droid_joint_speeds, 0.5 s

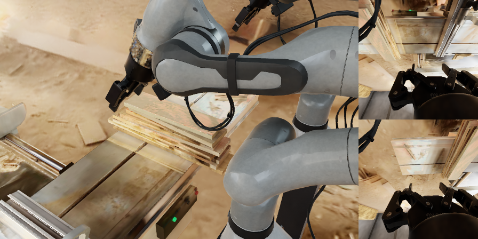R joints -5 -64 -8 -162 -2 126 -7, 343 -324 380, 47 1 -88, 3 100 3, 87. L joints 3 -63 8 -160 6 125 7, 350 321 393, 48 2 -88, -1 100 2, 88. Camera -166 848 866, 45 -67 -59, -83 -56 0

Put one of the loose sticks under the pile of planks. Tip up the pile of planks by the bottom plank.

[-0.01, 0.23, 0.02, 0.03, -0.01, 0.15, 0.06, 0.29, -0.10, -0.08, -0.26, -0.03, 0.03, -0.17, -0.02, 0.55]
